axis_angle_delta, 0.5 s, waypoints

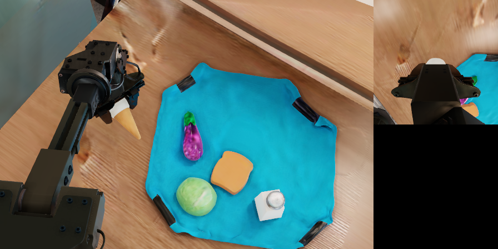R 271 174 69, -1 0 -100, 96 -28 -1, 38. Camera 85 -104 754, 31 24 -92, 61 -79 0

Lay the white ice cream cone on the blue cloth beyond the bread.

position: 10.9 -13.6 -0.6; rotation: 0.01 -0.13 -0.99 8.0; gripper: 2.4
